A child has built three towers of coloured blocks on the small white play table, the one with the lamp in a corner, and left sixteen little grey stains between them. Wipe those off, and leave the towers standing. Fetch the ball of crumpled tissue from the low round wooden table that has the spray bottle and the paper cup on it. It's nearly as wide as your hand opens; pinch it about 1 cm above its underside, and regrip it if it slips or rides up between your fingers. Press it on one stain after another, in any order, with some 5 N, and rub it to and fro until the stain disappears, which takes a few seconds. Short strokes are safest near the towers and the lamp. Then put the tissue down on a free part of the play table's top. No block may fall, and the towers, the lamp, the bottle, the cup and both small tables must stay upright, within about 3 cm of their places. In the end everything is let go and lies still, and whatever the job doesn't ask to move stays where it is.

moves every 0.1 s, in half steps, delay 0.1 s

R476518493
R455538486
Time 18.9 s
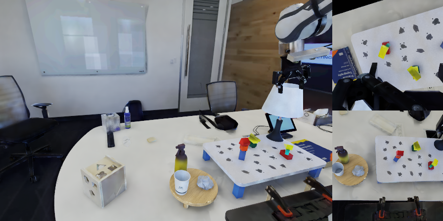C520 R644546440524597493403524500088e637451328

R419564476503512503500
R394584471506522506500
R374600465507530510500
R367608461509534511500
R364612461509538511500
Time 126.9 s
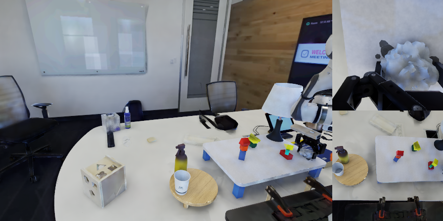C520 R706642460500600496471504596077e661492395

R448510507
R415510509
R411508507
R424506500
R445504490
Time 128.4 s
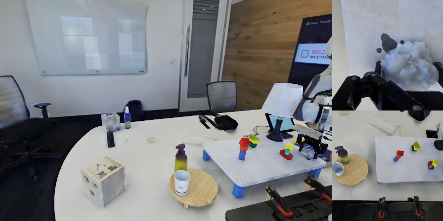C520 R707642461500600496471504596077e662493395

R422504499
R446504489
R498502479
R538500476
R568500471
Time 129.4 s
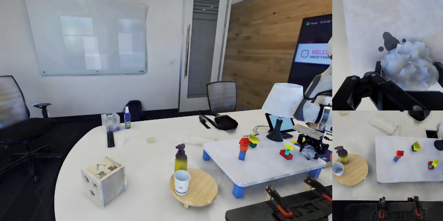C520 R708642460499600496471504596077e662493395

R408508510
R407506509
R422504499
R446504489
R497502480
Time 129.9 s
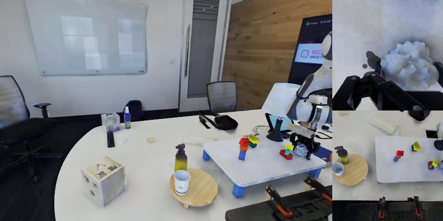C520 R699642463500600496470504595077e659493396

R537500474
R568500471
R572500473
R555500479499494499490
R528502489497488497490
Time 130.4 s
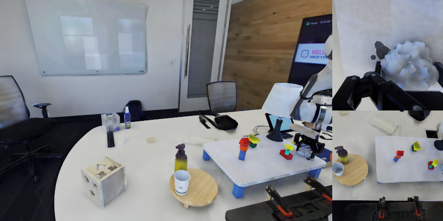C520 R706642461500600496471504596077e661492395

R479504485506488500490
R442504476514490503490
R431504471517494506490
R412502481514500506490
R401500492506508506490
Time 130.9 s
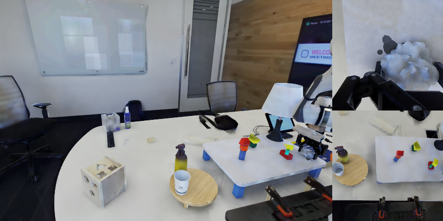C520 R705642460500600502467498594077e664491393

R417500493501508504490
R434498493500508503490
R482498476501506501490
R521498459
R552496445
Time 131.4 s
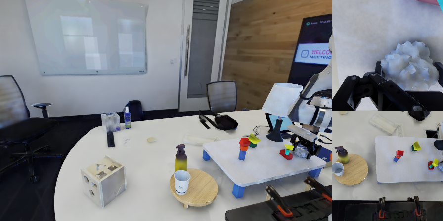C520 R698642460498600503468497595077e663490393

R555496442
R538498453
R514496469
R469496494
R435496514
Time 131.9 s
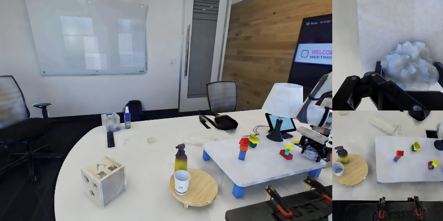C520 R707642455498600503470497595077e666489391

R408496530
R408496530
R425496519
R453496504
R503498480
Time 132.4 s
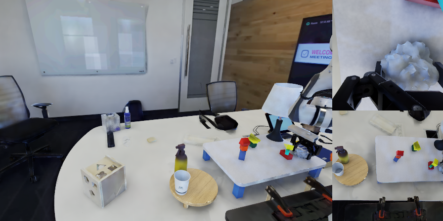C520 R697642460497600503468497595077e662489393

R539498463
R568498449
R566498447
R546498456
R518498470
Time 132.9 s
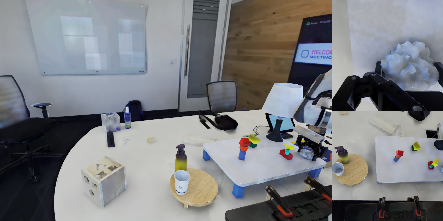C520 R706642455498600503470497595077e665489391

R470498499
R435498517
R410498534
R411498533
R429498523
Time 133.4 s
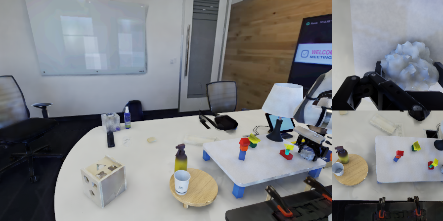C520 R702642457498600503468496595077e665489391

R458500509
R506498483
R542498466
R569498453
R568498452
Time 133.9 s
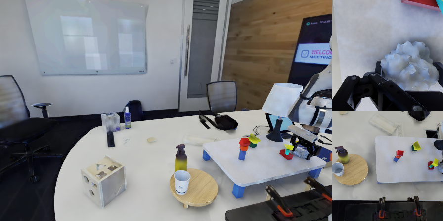C520 R699642458498600503469496595077e663489392

R549500462
R523498474
R476498502
R441498520
R415498534
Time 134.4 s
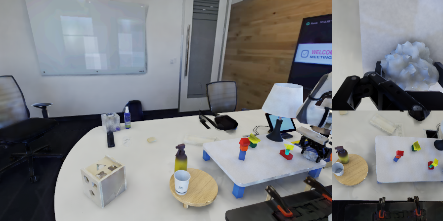C520 R705642454498600503469496595077e666489391

R415498534
R434498524
R459498510
R480500483499518499490
R490500465499530499490
